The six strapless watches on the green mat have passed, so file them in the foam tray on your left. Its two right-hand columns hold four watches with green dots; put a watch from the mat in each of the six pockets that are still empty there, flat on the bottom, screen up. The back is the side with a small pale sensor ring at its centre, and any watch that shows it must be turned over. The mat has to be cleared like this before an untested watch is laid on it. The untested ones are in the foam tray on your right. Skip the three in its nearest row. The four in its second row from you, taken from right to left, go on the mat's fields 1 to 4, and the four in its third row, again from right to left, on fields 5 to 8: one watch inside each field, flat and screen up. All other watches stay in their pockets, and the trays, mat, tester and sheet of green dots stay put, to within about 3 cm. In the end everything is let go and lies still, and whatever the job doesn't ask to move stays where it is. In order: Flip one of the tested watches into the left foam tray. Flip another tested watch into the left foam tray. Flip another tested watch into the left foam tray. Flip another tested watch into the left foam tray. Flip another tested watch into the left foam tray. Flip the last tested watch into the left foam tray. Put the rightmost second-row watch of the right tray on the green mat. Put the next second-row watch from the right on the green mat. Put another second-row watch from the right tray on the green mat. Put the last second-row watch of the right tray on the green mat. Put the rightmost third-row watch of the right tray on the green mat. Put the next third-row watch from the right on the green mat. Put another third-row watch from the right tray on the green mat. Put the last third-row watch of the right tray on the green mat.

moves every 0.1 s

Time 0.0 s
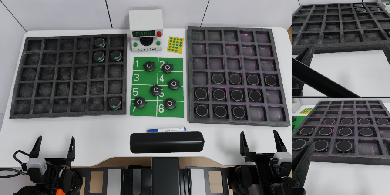C568 R585669292497506600600503503102 L423669287501509600600501499102

R498498502498498500500
R497495504497497500500
R492491509494493500460
R489486513492491500460
R481482522488488499472
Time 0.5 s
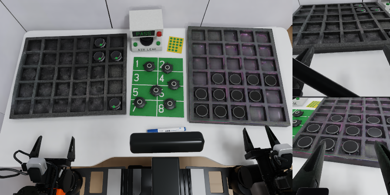C568 R581667295485517597599503515066 L423669287501509600600501499102

R476480528486486498491
R471481537484486496500
R461482543483482495500
R437488547481475494500
R434494553481479492500
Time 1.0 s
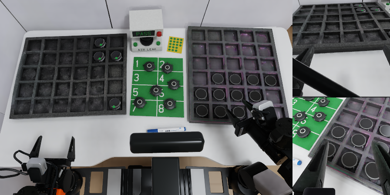C568 R561660313462545581591502542061 L423669287501509600600501499102

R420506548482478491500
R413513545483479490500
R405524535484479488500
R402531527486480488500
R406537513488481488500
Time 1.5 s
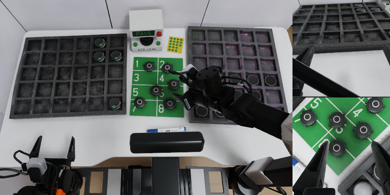C568 R518670328450572548571502570061 L423669287501509600600501499102

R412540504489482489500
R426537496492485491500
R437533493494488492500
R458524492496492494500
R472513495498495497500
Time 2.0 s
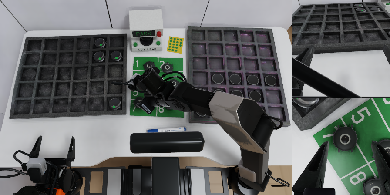C568 R490686325454584528555502584061 L423669287501509600600501499102

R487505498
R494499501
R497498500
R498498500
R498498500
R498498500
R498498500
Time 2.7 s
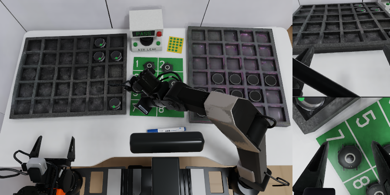C568 R488686325454585527554502584061 L423669287501509600600501499102

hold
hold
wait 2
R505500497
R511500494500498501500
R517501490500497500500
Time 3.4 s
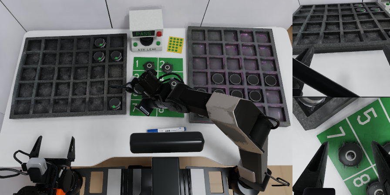C568 R490687323454584527552501585061 L423669287501509600600501499102

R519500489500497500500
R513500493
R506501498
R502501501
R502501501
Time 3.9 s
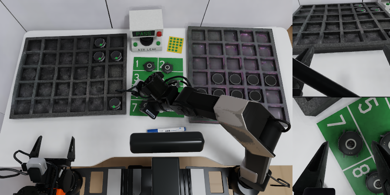C568 R493686321453584526551501586061 L423669287501509600600501499102

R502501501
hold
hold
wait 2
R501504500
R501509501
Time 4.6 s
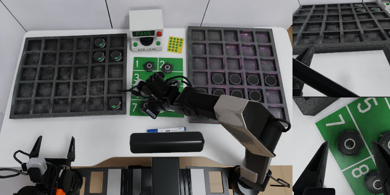C568 R494687321453584526551501586061 L423669287501509600600501499102

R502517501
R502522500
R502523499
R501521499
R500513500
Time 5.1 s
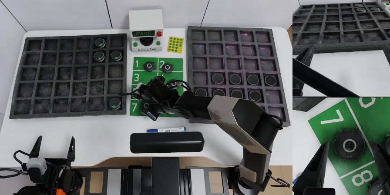C568 R494695321452584527551501586061 L423669287501509600600501499102

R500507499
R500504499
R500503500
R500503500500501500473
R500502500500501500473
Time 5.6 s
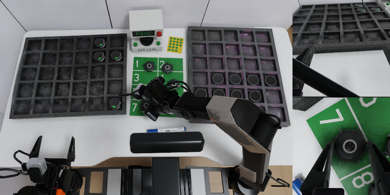C568 R494695321452583527551501586047 L423669287501509600600501499102

R501503499500500499485
R500502499500500499489
R500502499500500499489
R501502500500500499489
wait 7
R500495500 L504499501498502498500
R500488500 L507499503495504496500
R499477501500502502490 L514497507489508491500
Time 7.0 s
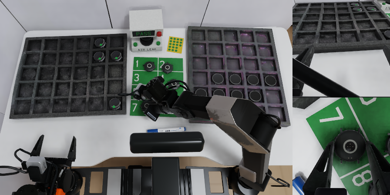C568 R495695321455585526551501586046 L425668288506512599600496494102

R496467503502503505490 L521496510483511487500
R489462510505509513490 L529494516476514483460
R483461516508514520490 L533493520470515480460
R481461519509519528490 L535490528463513477472
R481462519508522532490 L539488533458514475491
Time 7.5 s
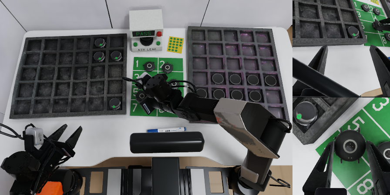C568 R489682328442568545570513570046 L440661295539539584587455481061

R483455519507523539490 L549486540453516472500
R484450518507522544490 L550485550446512470500
R490446515505520547490 L553485560440510469500
R493446511504517548490 L558485568434509467500
R498451507502512545490 L559487574429506468500
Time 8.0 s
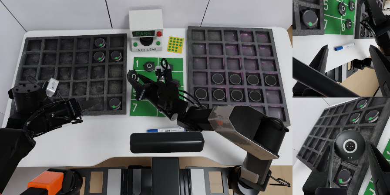C568 R483659337432516572562565544046 L457651310570556544559419509061

R500457504501508542490 L561490579425505468500
R503464502502506533490 L558495578425503471500
R503470500502503526490 L556500576425502473500
R502481498501500515490 L549506567432501478500
R501487498502500507490 L542510558439500482500
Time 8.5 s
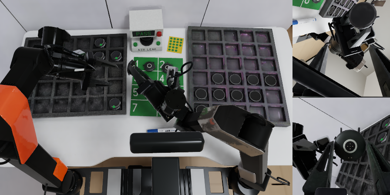C568 R483648339438489578533586538046 L473643331589545504532430564061

R501490498502500503490 L531515544454500488500
R501490497502499503490 L520518530470501493500
R501490497502499503490 L509519516487501498500
R500490498502499503490 L503511505495500500500
R500493498 L502502501
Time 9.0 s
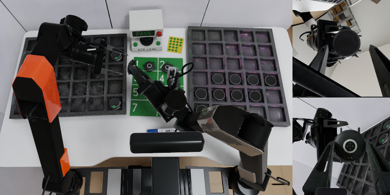C568 R483648339438488578532587539046 L479648341593534490526453584061

R500495499
R500496499
R500497499
R501497500
hold
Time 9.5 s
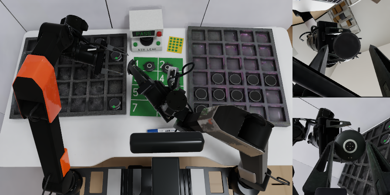C568 R483647338438486577531587540046 L479648340593534489526453584061

hold
hold
hold
L503500498
L505501497
L509499494
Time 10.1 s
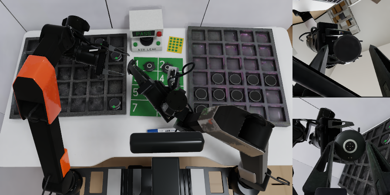C568 R483647338438486577530587540046 L480648340594534489526454585061

L512497493
L512496492
L510496493
L506497495
L503498497
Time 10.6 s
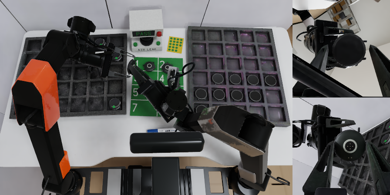C568 R483647338438486577530587540046 L485647338594533489526454585061

hold
hold
L500500500501500501473
L500500500501500501473
L500500500501500500485
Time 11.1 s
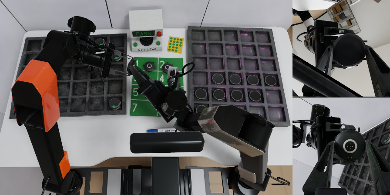C568 R483647338438486577530587540046 L485647338593534489527453584046

L500500500500500500488
L500499499500500500488
L500499500500500500488
R500501500499500500515
R500501500499500500515 L501500500
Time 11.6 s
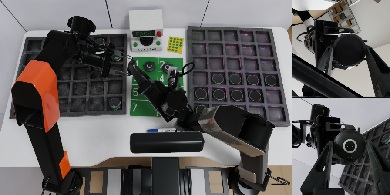C568 R483647338438487577530587539053 L485647338593534489527453584046

R505500497500500499511 L495501502
R510499495 L490502504
R513501497499501496500 L484506509503501502490
R513505501498501492500 L481510512507502503490
R509516512496502483500 L480517513514505506490
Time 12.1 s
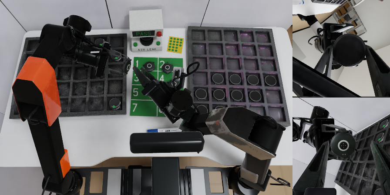C568 R488648338438493578538585538060 L480648339592538488533445576046

R504525520495503476500 L480522512522507509490
R503531527493503471500 L477526513529511512490
R504534530491502467500 L474526512534514514490
R507537533489500464500 L471528513537516517490
R507539533487499462500 L469529513540518519490
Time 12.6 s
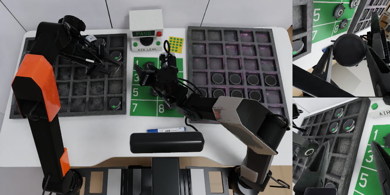C568 R490665350448538577580553528060 L468663344575567498565428522046

R510540532485497463500 L468526511541520520490
R510538530484496465500 L467524510541522520490
R512534527484496470500 L468521509538521520490
R510531524484495474500 L468521508536520521490
R509524519487496480500 L472518506531518519490
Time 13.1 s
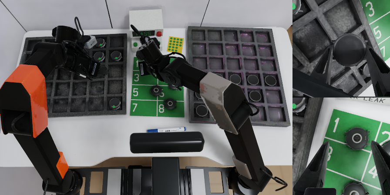C568 R496682362475577559596510528060 L453677349548584525581468451046

R507519515490497485500 L475515504526516517490
R503511509495498492500 L480511504520512513490
R500505505498499497500 L484508503514508510490
R500501502 L490504502508503506490
L494501501503500502490
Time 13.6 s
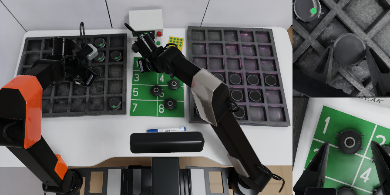C568 R497686365482583553595501530060 L446682351538584540574499432046

L497499501
R501504500 L497500501
R501503500 L497500501
L497500501
hold
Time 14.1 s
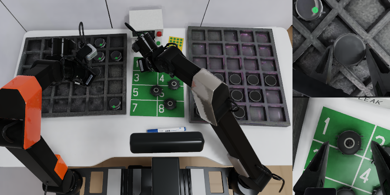C568 R497686365482583553595501530060 L445682351537584540574499433046

hold
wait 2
R500505500 L501504504
R501510500500502500500 L501507509
R502516500 L502513513
R501520500 L502519516
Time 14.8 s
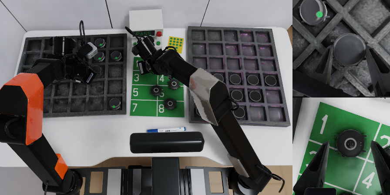C568 R497692365483584552596501529060 L445684354537583541574500433046

R501517500 L501519511
R501515499 L501518505
R501507500 L500512501
R501502500 L500507499
L500504499
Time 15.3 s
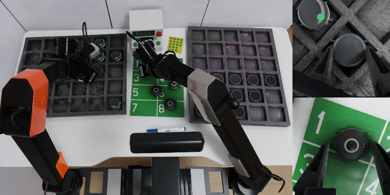C568 R497697365483583553596502529060 L446689356537583541574500433046

L500502500
R501500500500501500474
R501501500500501500474
R500500500500500500485 L500502500
R500500500500500500489
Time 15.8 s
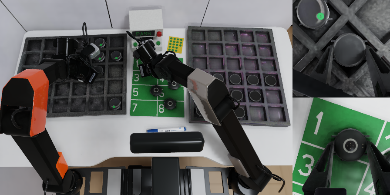C568 R498697365483583553596501528046 L446689356537583541574500433046

R500500500500500500489
R500500500500500500489
hold
R500493500 L500500500500500500514
R500487500 L501500500500500500505
R498477500501500502490 L498494497
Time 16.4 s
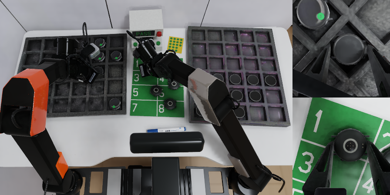C568 R498695365484584552596500528046 L445689356537584540574500433053

R496469501503501504490 L495489495
R492469498507503510490 L493481492499499498500
R489468496511504517490 L493474491499498497500
R486467488513504524490 L500475494494493491500
R485469484514505528490 L509478496490489486500
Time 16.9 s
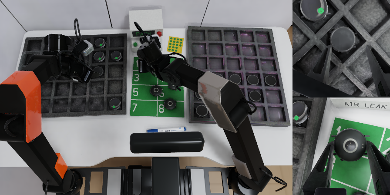C568 R493681364467568565594524523046 L445681353543583537577488438051

R485466481515505532490 L517481498483485481500
R484464479515504535490 L522483497478482477500
R485462477514502537490 L526482498472480476509
R487461476514500538490 L529481497466479475509
R490464476512498536490 L531479498462480475505
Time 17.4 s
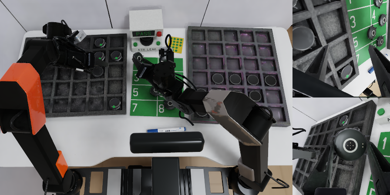C568 R486663355442521578564572528046 L457669351567571521574434488059

R491466476510497534490 L533480496459480476500
R493471480508497527490 L533482497457482479500
R494476483507497522490 L532481496456485480500
R496488489504498513490 L530483497458487483500
R497495494502498507490 L527486497460489486500
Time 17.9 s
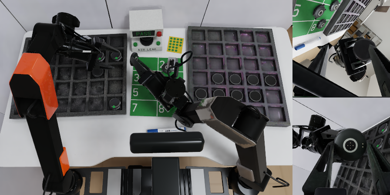C568 R484651348437489577531587538046 L471656350588547501536431563059

R499497497501499503490 L523489497466493489500
R499497498 L520491497472496492500
R499497499 L514496498482498495500
R499497499 L509499498490499497500
R499497499 L505500498495500499500
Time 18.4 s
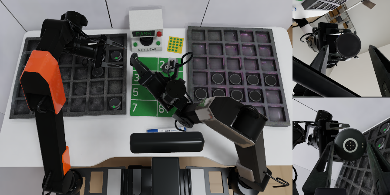C568 R484651347437488576530588538046 L477652349594535493523454586059

R499498499 L503500498
R499498499 L503500499
L503501499
L503501498
L502500498
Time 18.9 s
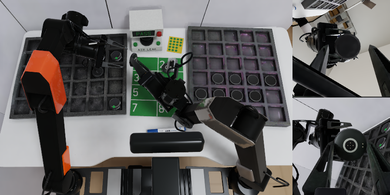C568 R483651347436488576529588539046 L478652349594534492524455586059

L502500498
L501500500
hold
hold
hold
L504499498
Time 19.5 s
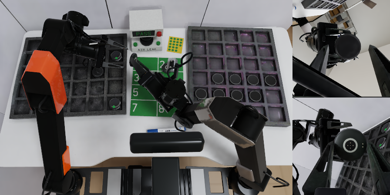C568 R483651347436488576529588539046 L478652349594534492524455586059

L507499497
L513497494
L516494492
L516493491
L514493491
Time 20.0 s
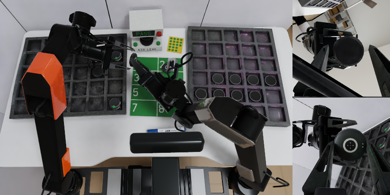C568 R483651347436488576529588539046 L484652347594534492523456587059

L508495494
L504496496
L501498499
hold
L500499500501500500474
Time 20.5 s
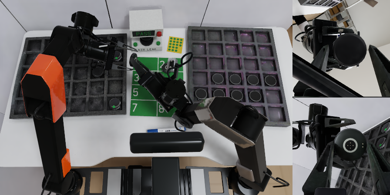C568 R483651347436488576529588539046 L486651346594534491524455586059

L500499500501500500474
L500499500501500500486
L500499499500500500488
L500499500500500500488
L500499500500500500488
R501500500500500500515 L501500500
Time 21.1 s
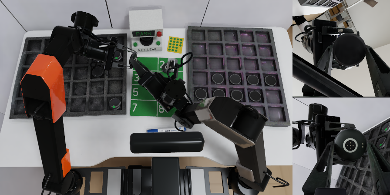C568 R483651347436488576529588539048 L486651346594534492524455586046

R501500500500500500515
R506500498500500500510 L495501502
R511498496 L489502504
R514502496500500495500 L484505506504501502490
R514505497500500489500 L480510507507501503490
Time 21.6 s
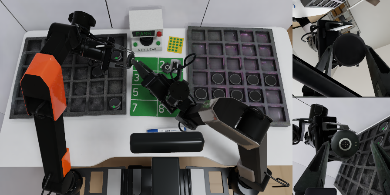C568 R486651346436489576531587539059 L484650346593535491526452583046

R509518500500499477500 L479515504514504506490
R505527502500497468500 L479518500521508509490
R506535502498493461500 L477520496528512513490
R509536501498491457500 L475521494533514515490
R515535498497487456500 L471521491537517517490
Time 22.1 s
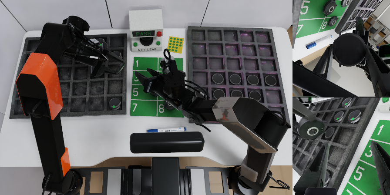C568 R490669345434534567574548547059 L472662344580560495556428542046

R517536494495483456500 L469519489541519518490
R521532491493481460500 L467519487541521519490
R521528489492479464500 L466518485541522520490
R520522489492481472500 L467516485539521521490
R519519489491483477500 L468515485537521521490
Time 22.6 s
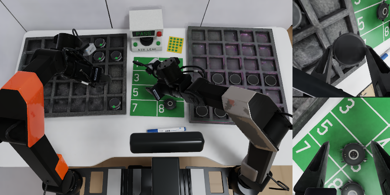C568 R501684339451577541569505573059 L457676339554582519582454465046

R514513492493489485500 L472513486532520519490
R508507497496494492500 L474512487528517518490
R503503499498497497500 L479510490521513514490
R501501500 L484507492516510511490
L490503497509505506490
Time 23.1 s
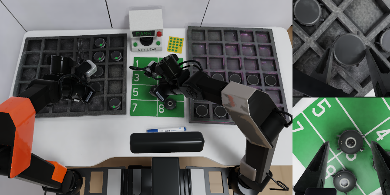C568 R504686337457584533562501578059 L447682334539584538574496433046

L494501498504501502490
R501502501 L496500500
R501502501 L497500500
L498500501
L498500501
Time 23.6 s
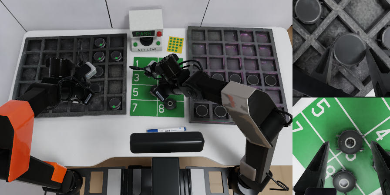C568 R504687337457584533562502578059 L446682333538583540574499432046

L498500501
hold
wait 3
R501504500 L500504504
R501509501 L501507509
R501517502 L501514512
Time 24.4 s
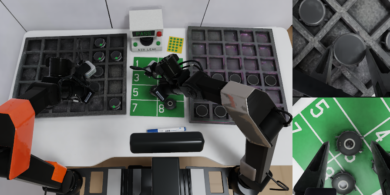C568 R504687338457584533562502578059 L446682335538583541574500433046

R501523501 L501519514
R501522499 L500519509
R501518498 L500518503
R501510499 L500512500
R501506500 L500506500
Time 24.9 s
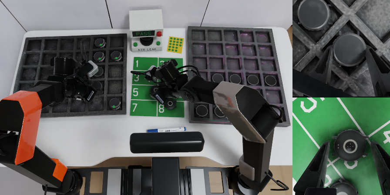C568 R504696338457584533562502578059 L446689339537583541574500433046

L501503500
L500502500
R500501499501499500475 L501502499
R500501499501499500475 L501502499
R500500499500500500486
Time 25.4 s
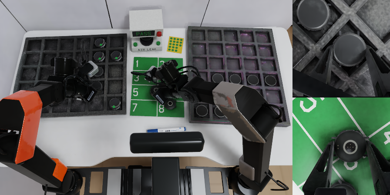C568 R504696338457584533562501579046 L446690339537583541574499433046

R500500500500500500489
R500500500500500500489
R500500500500500500489
R500493500 L500500500500499500514
R500486500 L500500500500499500505
R499477500500500502490 L497494497
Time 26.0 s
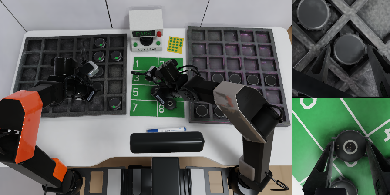C568 R505695337458585531562502579046 L446690339537583541574499433053

R495466504502500506490 L495488495
R487458511504498517490 L493480493501498499500
R483456516506498526490 L492474494502497498500
R481451522508496535490 L499473500503490492500
R479447522508492541490 L507474507504483486500
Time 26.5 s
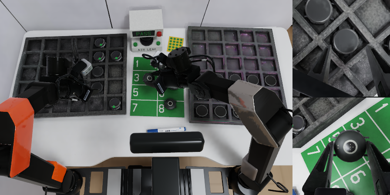C568 R496677342430564532554518582046 L445682336538582543578495438051

R480442524510489543490 L515473511504478479500
R481440524512486543490 L522472512503476474500
R484446520513483538490 L528468513502477467508
R486452518514482534490 L531466513501477461508
R488457515514484527490 L532464513498480456505
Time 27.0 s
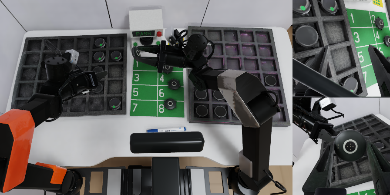C568 R485645351401491508505529596046 L456666346552552567580443482058

R490463512514487522490 L534463511497485453500
R494475508510492514490 L533463511494490453500
R497485505507495508490 L533467509491495453500
R499493502503498503490 L531471509489501456500
R501494501503500502490 L530475507489505459500
